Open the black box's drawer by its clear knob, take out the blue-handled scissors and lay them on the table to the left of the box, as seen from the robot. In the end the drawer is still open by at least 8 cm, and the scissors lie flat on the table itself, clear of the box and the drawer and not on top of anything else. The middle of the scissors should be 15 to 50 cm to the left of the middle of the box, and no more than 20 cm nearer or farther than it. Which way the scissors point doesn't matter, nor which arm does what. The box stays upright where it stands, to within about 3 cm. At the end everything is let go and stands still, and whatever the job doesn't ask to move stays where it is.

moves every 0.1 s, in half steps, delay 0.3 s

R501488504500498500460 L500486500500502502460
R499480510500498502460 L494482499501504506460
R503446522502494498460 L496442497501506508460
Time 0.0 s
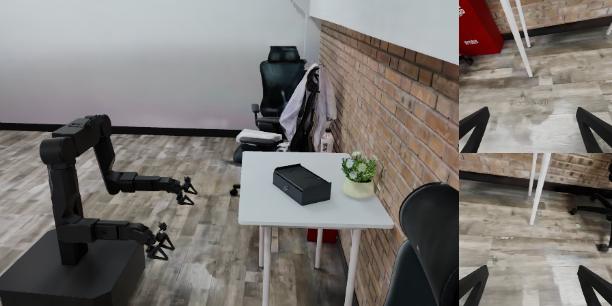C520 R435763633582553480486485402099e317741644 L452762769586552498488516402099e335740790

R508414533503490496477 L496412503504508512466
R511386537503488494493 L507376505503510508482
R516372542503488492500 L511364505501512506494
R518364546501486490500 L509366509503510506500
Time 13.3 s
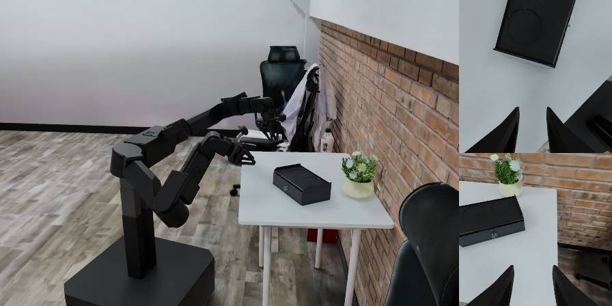C520 R524644613587549506507500400042e444663560 L553652699524593471423500437030e500619779

B506499499
hold
hold
hold
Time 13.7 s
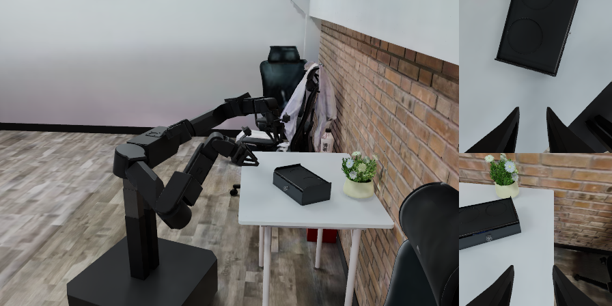C520 R527644610587549505506500400042e447663558 L557652696523593471422500437030e504619776

hold
R508506508
R513514514499496503500
R524534531498492510500e514480507
R537548545499490513500e525474513
R528536536496492510500
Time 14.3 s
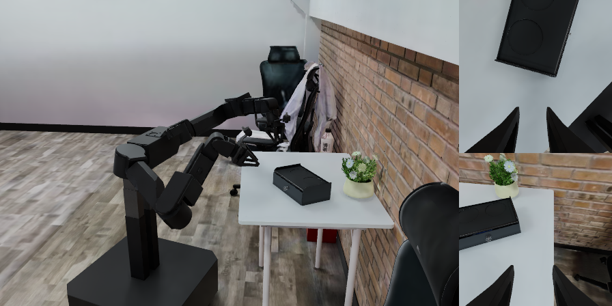C520 R527644610587550505506499400042e447663558 L557652696523593471422500437030e504619776

R529534538498492512500
R535540542497490514500
R541548550497488514500e535482526
R541548550497490514500e535480526
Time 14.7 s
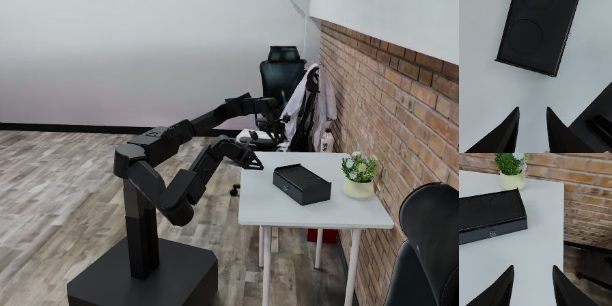C520 R532651616583555509512498401042e450660560 L557652696523593471422500437030e504619776

R539546540493492514500
R540544548497490514500
R539552551498490516500
R542554547498490516500
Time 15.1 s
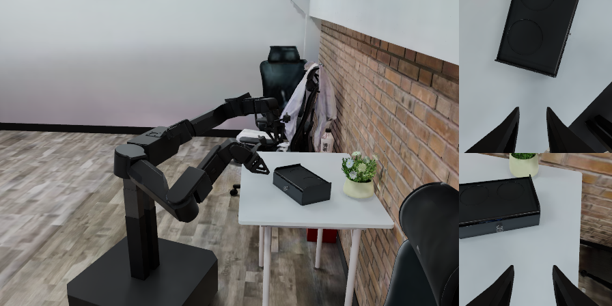C520 R539660625576563514520497402042e456658564 L557652695523593471422500437030e504619776

R538554545498490516500e535492537
R538556545498492516500e536492539
R541550539495492513500
R538540545498490512500
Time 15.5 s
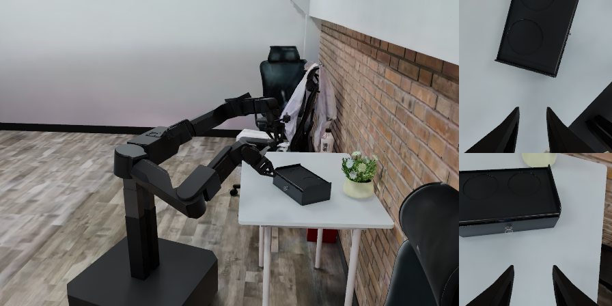C520 R546668634569570519528498404042e464658571 L557652695523593471422500437030e504619776

R525530528499496509500
R521526519499498509500
R520526522499496507500
R520528526499496507500
